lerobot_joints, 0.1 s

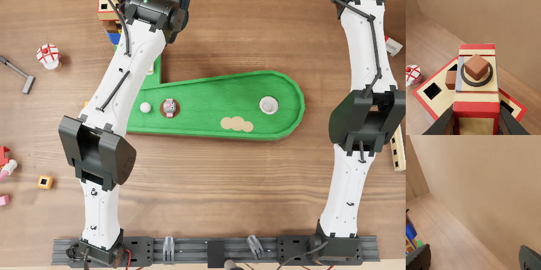R joints -2 140 138 -13 -58 -3, 635 -134 313, 55 83 -12, 81 -56 -17, 69. L joints -22 125 127 -56 -52 -47, 532 187 273, 62 60 -50, 69 -72 0, 32. Camera 32 22 907, 28 1 -96, -1 -100 -1
{"right_j1.pos": -2.0, "right_j2.pos": 140.4, "right_j3.pos": 138.3, "right_j4.pos": -12.7, "right_j5.pos": -57.6, "right_j6.pos": -2.9, "right_grip.pos": 70, "left_j1.pos": -22.1, "left_j2.pos": 124.7, "left_j3.pos": 126.9, "left_j4.pos": -56.1, "left_j5.pos": -52.1, "left_j6.pos": -46.5, "left_grip.pos": 32}

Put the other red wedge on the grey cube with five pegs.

{"right_j1.pos": -2.0, "right_j2.pos": 140.4, "right_j3.pos": 138.3, "right_j4.pos": -12.7, "right_j5.pos": -57.6, "right_j6.pos": -2.9, "right_grip.pos": 71, "left_j1.pos": -22.4, "left_j2.pos": 126.3, "left_j3.pos": 128.4, "left_j4.pos": -55.8, "left_j5.pos": -52.4, "left_j6.pos": -47.3, "left_grip.pos": 32}
